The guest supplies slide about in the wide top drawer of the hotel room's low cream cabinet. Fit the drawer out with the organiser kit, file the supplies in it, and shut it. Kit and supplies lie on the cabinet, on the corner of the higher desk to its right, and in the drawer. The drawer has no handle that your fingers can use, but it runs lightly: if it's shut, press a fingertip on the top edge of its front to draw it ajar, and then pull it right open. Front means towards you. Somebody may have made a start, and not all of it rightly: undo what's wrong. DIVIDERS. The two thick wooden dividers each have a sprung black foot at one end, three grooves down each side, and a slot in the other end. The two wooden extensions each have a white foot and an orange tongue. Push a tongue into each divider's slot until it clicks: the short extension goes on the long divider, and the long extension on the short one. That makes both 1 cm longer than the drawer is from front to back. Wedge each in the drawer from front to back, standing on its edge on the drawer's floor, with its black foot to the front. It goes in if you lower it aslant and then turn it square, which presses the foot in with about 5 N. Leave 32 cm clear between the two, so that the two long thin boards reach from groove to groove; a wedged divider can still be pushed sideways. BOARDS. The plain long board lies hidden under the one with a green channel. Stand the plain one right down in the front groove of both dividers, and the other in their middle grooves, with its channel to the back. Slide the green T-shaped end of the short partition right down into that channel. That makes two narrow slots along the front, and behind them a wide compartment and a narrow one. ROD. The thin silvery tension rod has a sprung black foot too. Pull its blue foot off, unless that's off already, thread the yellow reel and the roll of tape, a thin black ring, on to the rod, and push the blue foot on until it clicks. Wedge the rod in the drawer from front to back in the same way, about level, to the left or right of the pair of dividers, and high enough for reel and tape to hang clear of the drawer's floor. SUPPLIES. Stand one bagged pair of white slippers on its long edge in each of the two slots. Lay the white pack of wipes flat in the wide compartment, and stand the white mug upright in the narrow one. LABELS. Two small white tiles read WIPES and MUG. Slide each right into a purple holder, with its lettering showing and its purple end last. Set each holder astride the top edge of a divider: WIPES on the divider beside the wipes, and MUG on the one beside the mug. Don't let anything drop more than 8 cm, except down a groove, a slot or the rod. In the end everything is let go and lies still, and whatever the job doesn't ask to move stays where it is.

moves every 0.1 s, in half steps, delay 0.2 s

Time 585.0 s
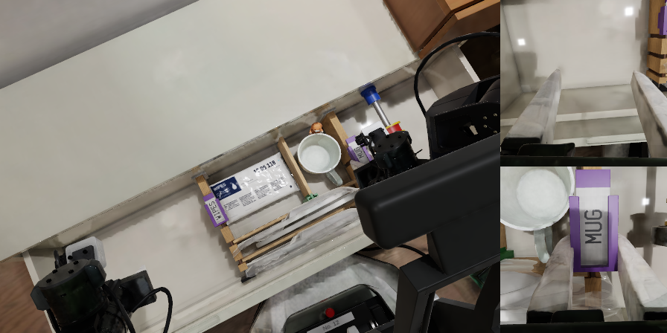C579 R563712294478587543589500545034 L449666235489593534592497539059

L482498491497492503500
L484498491497490503500
L488496497499494502500
L494496500
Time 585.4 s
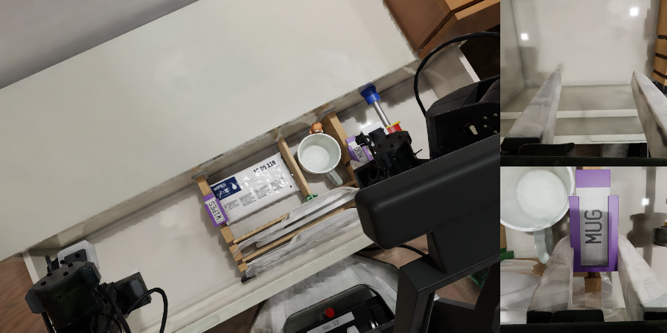C579 R563712294478587544589500545034 L446666233486594531590499545059

L496496500
L497496501
L497498501
L497498501
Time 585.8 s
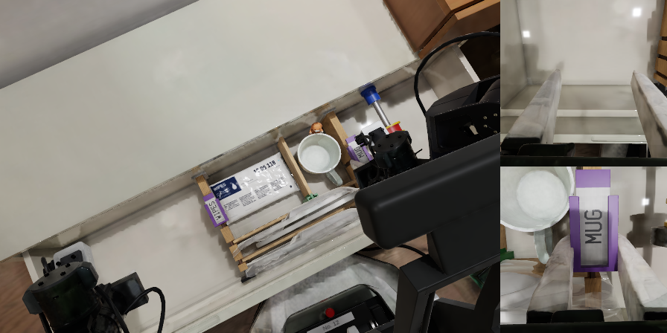C579 R563712294478587544589500545034 L445666232485594531589500546059

L497498501
L497498501
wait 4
R504504502496502509490
R507508503491502518490
R514510502492500510490
R519512497492500510490
R513512495489498517490
R517514496492500510490
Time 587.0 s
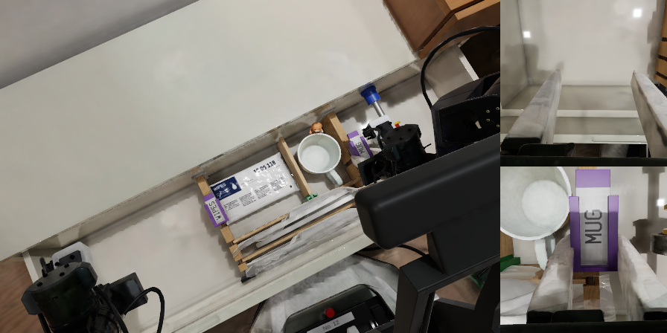C579 R563712296468586541589513544034 L445666232484594531589500546059

R517514496492502510490
R511512494489500517490
R515512495492500510490
R512516496
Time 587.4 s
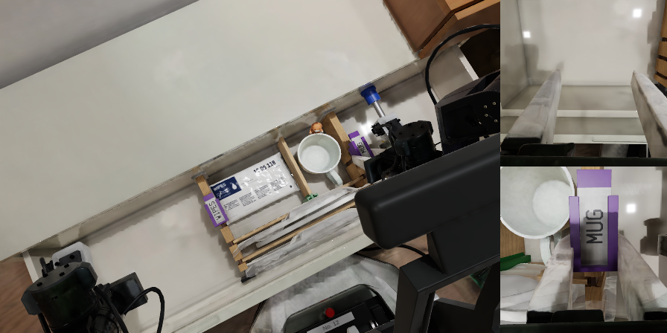C579 R564713296458583536587525542034 L445666232485594531589500546059

R503518493
R501516492
R496510490
R491506490
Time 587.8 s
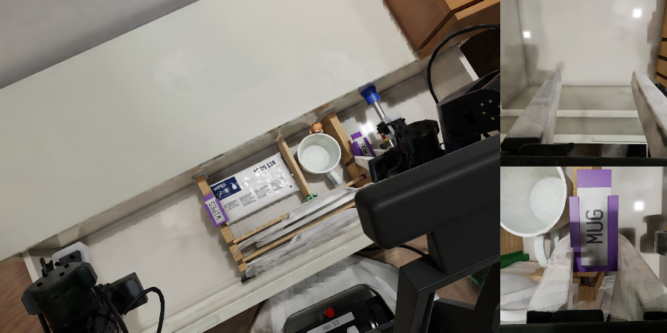C579 R566716296458584535587526541034 L445666232485594531589500546059

R490504492
R489504489
R490504487
R492504488
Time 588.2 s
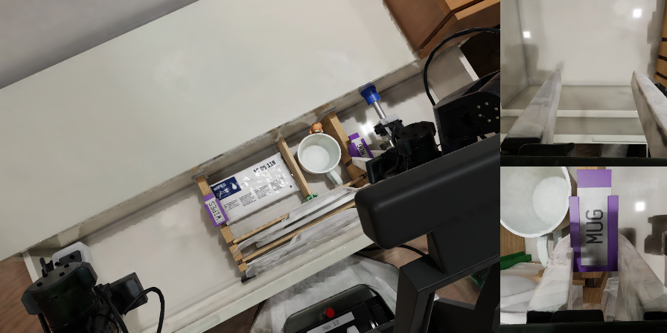C579 R564716296458584535587526541034 L445666232485594531589500546059

R496508490504498484490
R498510488510498471490
R493510486513496469490
R496514488514496467490
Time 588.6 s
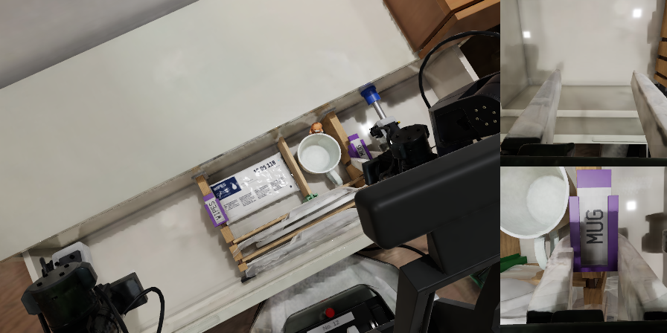C579 R564716295467586540590516541034 L445666232485594531589500546059

R499518491506496479490
R502520490499496493490
R507522492
R507518494
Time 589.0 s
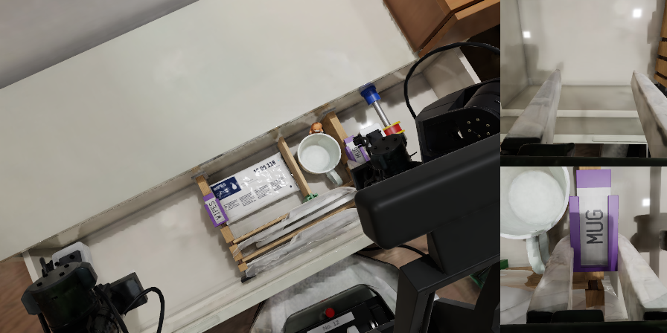C579 R563718295479587545591500542034 L445666232485594531589500546059

R504510495
R503506497
R503506497
R503504497
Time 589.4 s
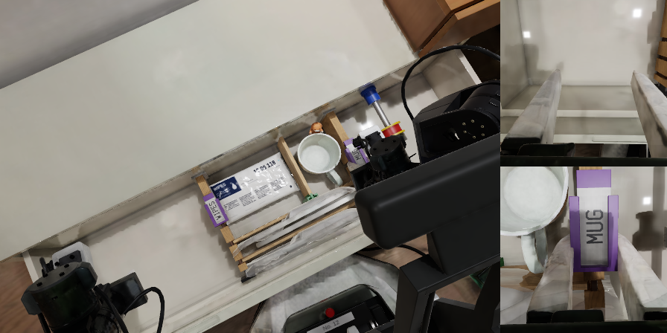C579 R563720294479587544590500543034 L445666233485594531589500546059

R504504495
R504506495
R504506495
R504504495
R504504495
R504504495
R504504495
R503504497
R503504497
R503504497
R503504497
R503504497
R504504495
R503504497
R502504496
hold
R503502497
hold
hold
R501502498499500497517
R501502498499500497517
R501502498500500500514
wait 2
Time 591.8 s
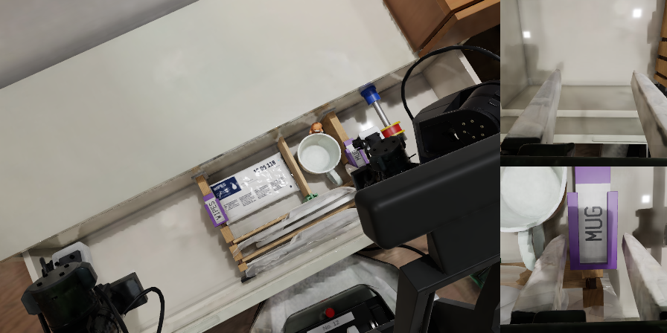C579 R564721294480588544590500543049 L445666233485594531589500546059

hold
hold
R503464488
R507428477
R511406461492500499500
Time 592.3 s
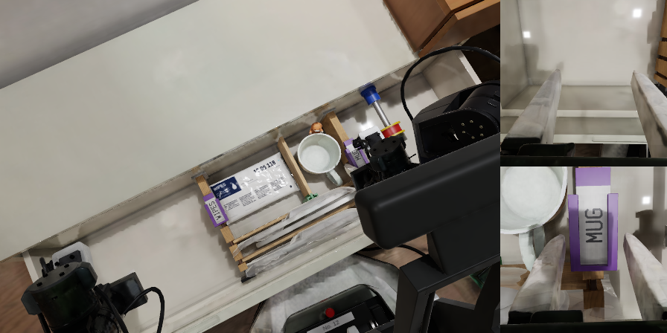C579 R564720293480588544590499543050 L445666233485594531589500546059

R519408454486500497500
R534420434477498488460
R542428418469498485460
R545428412469496485464
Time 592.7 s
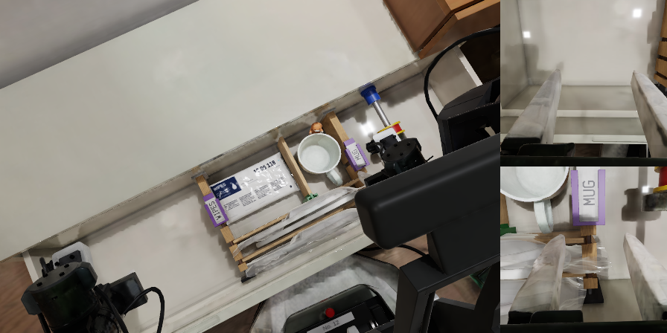C579 R569703283484592535590499543036 L445666233485594531589500546059

R546428415469498485483
R545430412469498487500
R544430414469496487500
R534456432476496490500
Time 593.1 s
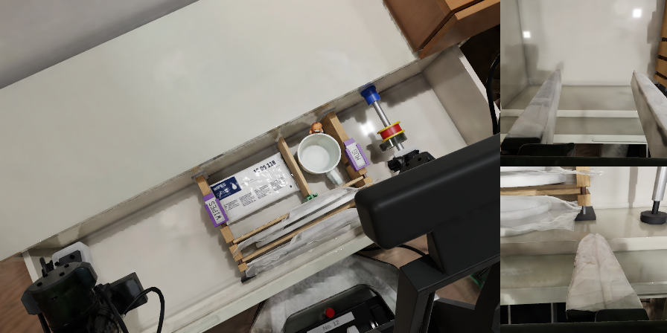C579 R578692268494599515590499543000 L445666233485594531589500546059

R524484452481496492500
R512498475491500496500
R507512488
R502522494
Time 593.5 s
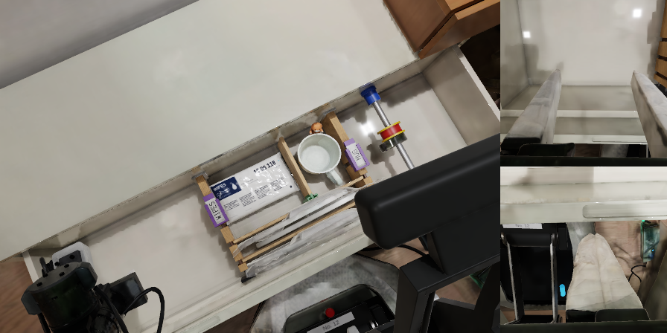C579 R583685256500600501590500544000 L445666233485594531589500546059

R504526495
R503520497
R503516497
R503516497
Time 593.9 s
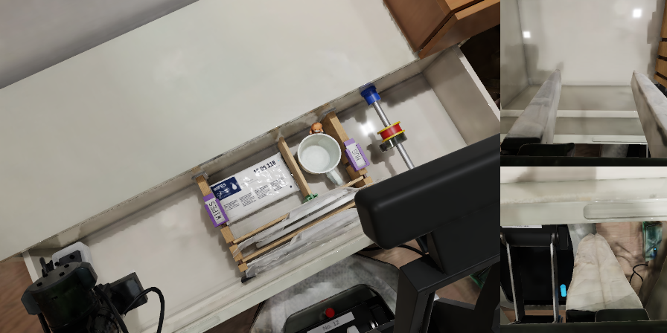C579 R584689255500600500590500543000 L445666233485594531589500546059

R503516497
R503516497
R501512498
R501506498
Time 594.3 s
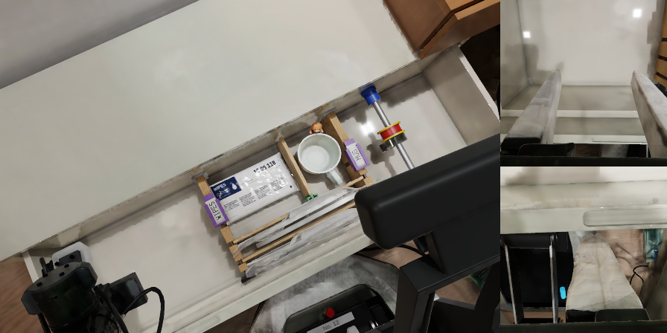C579 R584692255500600500590500543000 L445666233485594531589500546059

R501500498
hold
hold
R492500514
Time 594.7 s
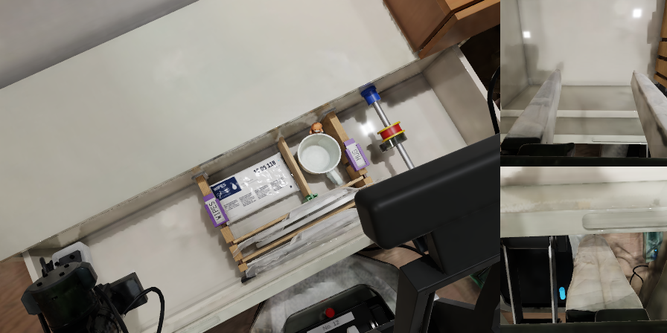C579 R584692255501600500590500543000 L445666233485594531589500546059

R485500531
R472500551506500502500
R466498562508502506500
R457498578516504509500
R447496593523506514500
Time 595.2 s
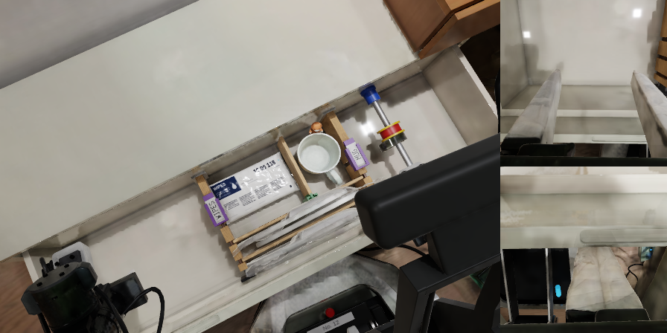C579 R583693259503600497588499547000 L445666233485594531589500546059

R453494582521508513500
R456494577519506512500
R460496572517502511500
R472498553512502507500
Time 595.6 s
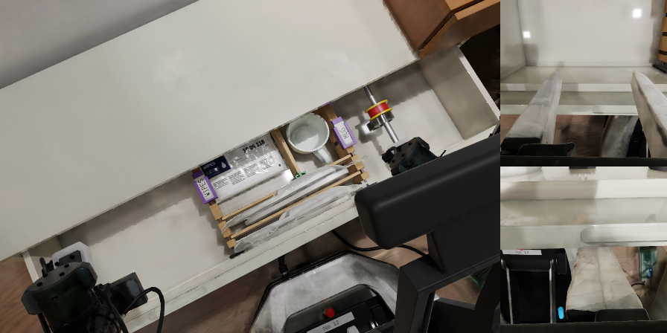C579 R576693272497600507589499545000 L445666233485594531589500546059

R474498552512502507500
R470498561513500505500
R474498552511502505500
R471500555512502507500
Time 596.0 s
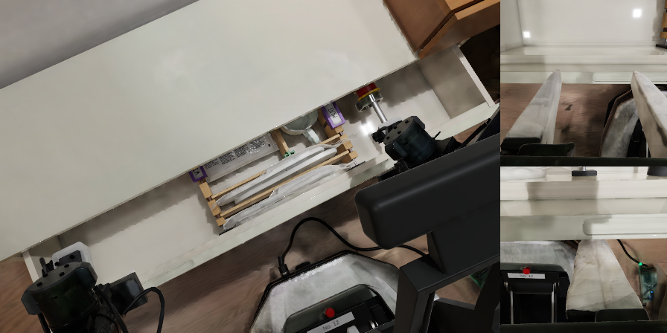C579 R569693285492598517589500545000 L445666233485594531589500546059

R466498568516502509500
R469496561514504508500
R464494567515504511500
R461494573518502509500
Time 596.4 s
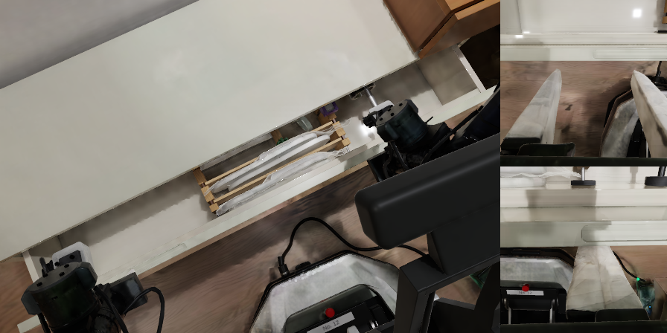C579 R565694293489597523589499545000 L445666233485594531589500546059

R469494559514502508500
R470494557513504510500
R472496558512502507500
R482498538509502504500
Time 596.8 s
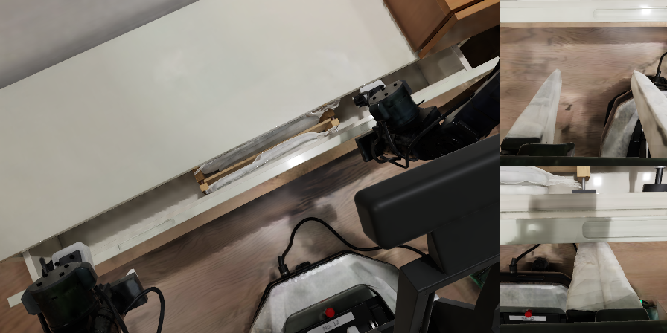C579 R559692305484593532590500544000 L445666233485594531589500546059

R482496538507502505500
R480496537507500505500
R485496531506502502500
R487496527
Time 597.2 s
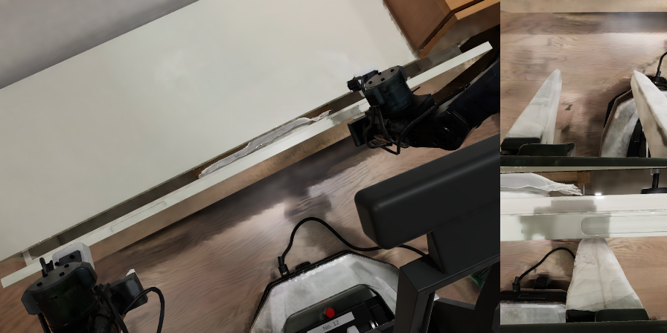C579 R556692311482591536590500544000 L445666233485594531589500546059

R487494527503502503500
R487494527505502504500
R491494522
R492492520
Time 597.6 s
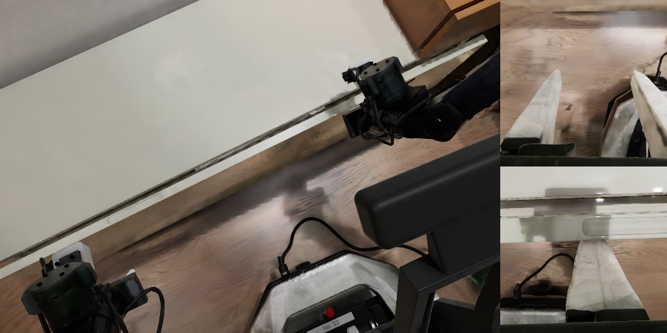C579 R554692316481591538590501544000 L445666233485594531589500546059

R490492520
R490492520503502503500
R489492521505502504500
R488490523505502504500
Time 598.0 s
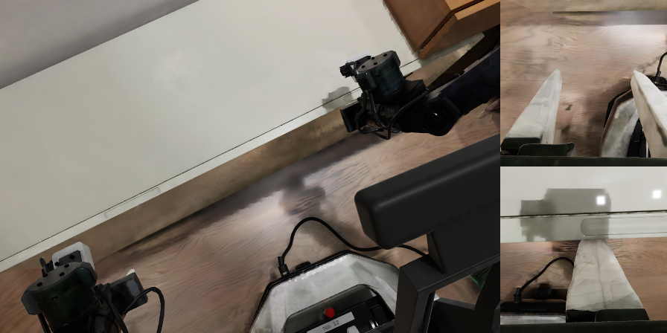C579 R553692318481591538590500544000 L445666233485594531589500546059

R490490524507502505500
R491488522507502505500
R491488522507502505500
R491486522507504505500
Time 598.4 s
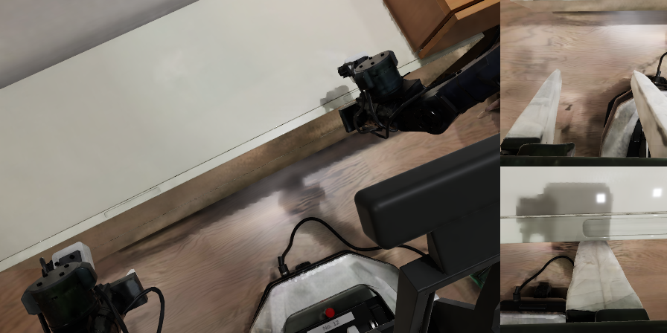C579 R553693318482591537590500544000 L445666233485594531589500546059

R491486522507504505500
R491486522507502505500
R491486522507502505500
R491486522507504505500
R502486494505502504500
R515486469502502501500
R525466450
R527456435496498498500
R528434438497498501540
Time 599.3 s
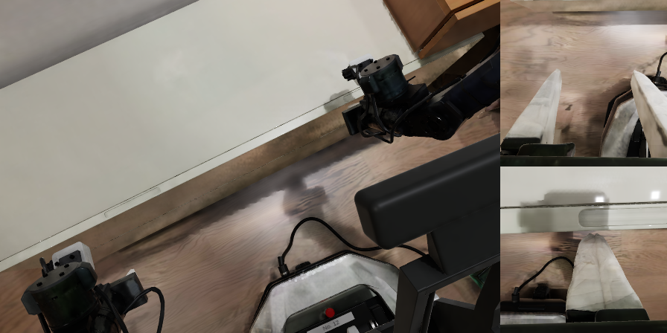C579 R555691315482590539590499544000 L445666233485594531589500546059

R528418442499500502540
R516444466500500500540
R503478486500498500529
R502500496500500500516
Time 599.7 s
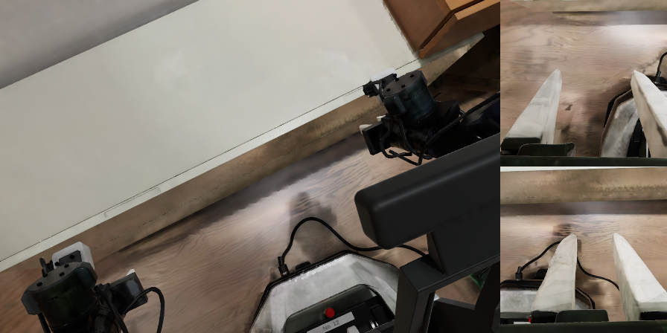C579 R560677303481591538589500545044 L445666233485594531589500546059

R501502498500500500506
hold
hold
hold
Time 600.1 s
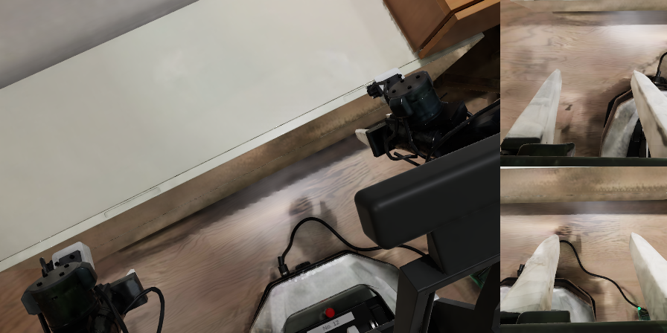C579 R560677303481591538589500545060 L445666233485594531589500546059

hold
hold
hold
hold
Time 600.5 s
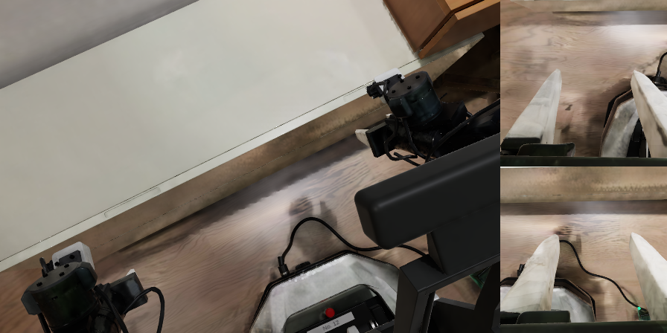C579 R560677303481591538589500545060 L445666233485594531589500546059

hold
hold
hold
hold
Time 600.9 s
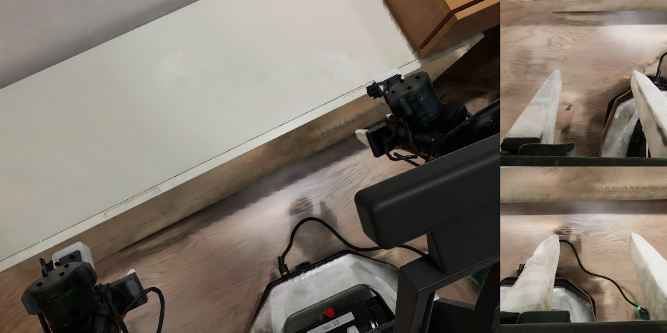C579 R560678303481591538589500545060 L445666233485594531589500546059

hold
hold
hold
hold
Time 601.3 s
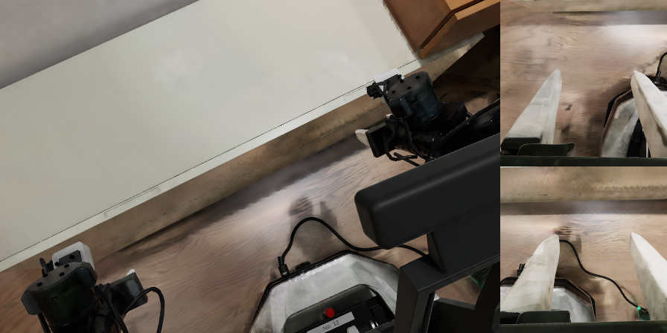C579 R560678303481591538589500545060 L445666233485594531589500546059

done
